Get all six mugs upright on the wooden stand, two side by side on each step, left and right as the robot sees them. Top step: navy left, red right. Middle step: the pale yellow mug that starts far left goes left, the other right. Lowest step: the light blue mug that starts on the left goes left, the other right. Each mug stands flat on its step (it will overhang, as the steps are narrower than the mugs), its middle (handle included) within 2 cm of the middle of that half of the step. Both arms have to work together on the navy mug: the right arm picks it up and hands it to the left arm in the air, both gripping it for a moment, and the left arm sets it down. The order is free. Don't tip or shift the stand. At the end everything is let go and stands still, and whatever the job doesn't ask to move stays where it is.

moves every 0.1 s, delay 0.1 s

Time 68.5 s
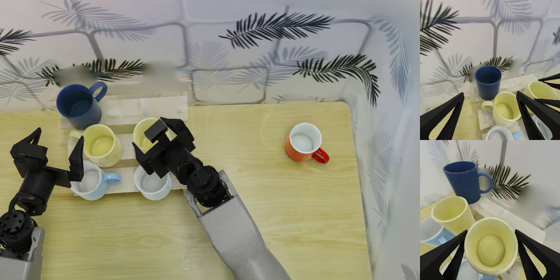C575 R468771330439545565573500568081e552767200 L427749323521530593598500478089e401756167

R500509499
R501505500
R501503500
R500502499
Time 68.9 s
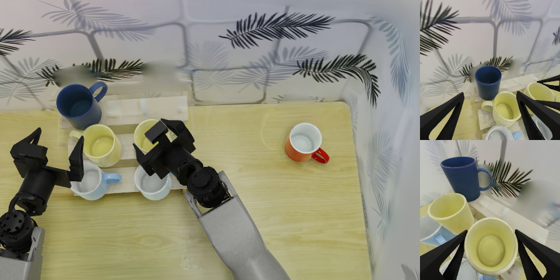C575 R468773330439545565573500568081e552767200 L427749323521530593598500478089e401756167

R500502499
R501502499
R501502499
R500502499
R500502499
hold
R500501500500500500514
R500501500500500500510
R500501500500500500509
R501503499
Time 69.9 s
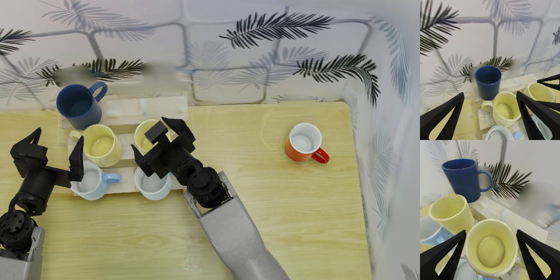C575 R468772330439544566573500568089e552767200 L427749323521530593598500478090e401756167

R501503500
R501503500
hold
R504493497
R507484494
R517480494500502500500
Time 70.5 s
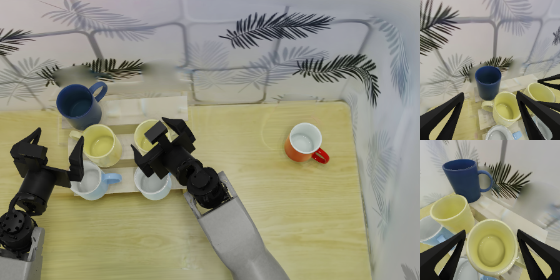C575 R468771329439544566573500568089e552767199 L427749323521530593598500478090e401756167

R525482495500504501500
R535493497500506500500
R537500498500506500500
R535503497500506500500
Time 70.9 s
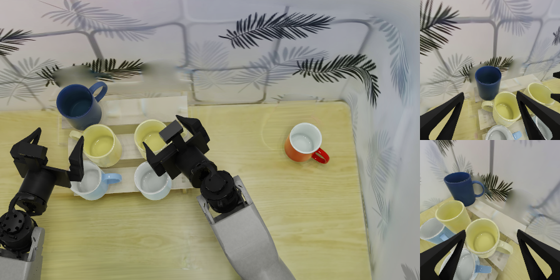C575 R478763328442542570577500564089e555767195 L427749323521530593598500478090e401756167

R536506498500506500500
R535508498500506500500
R536509500500507500500
R536511500500507500500
